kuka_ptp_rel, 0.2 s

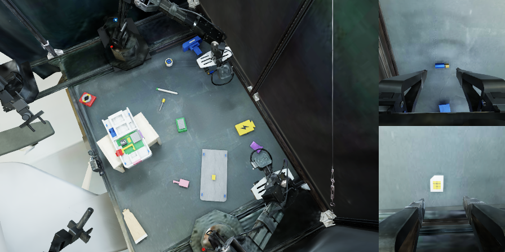R joints -74 -11 43 13 54 -81, 249 -358 77, 2 18 -98, 100 2 3, 39. L joints 47 20 6 1 63 47, 313 181 55, 1 -1 -100, -100 3 -1, 48. Camera -40 -298 1037, 13 27 -95, 90 -44 0

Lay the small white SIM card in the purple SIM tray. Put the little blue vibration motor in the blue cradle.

R: PTP_REL {A1 -0.29, A2 0.59, A3 0.17, A4 -0.60, A5 -0.12, A6 0.44}
R: GRIP(38.1)
L: PTP_REL {A1 -0.06, A2 0.01, A3 -0.06, A4 0.00, A5 0.05, A6 -0.06}
L: GRIP(48.4)
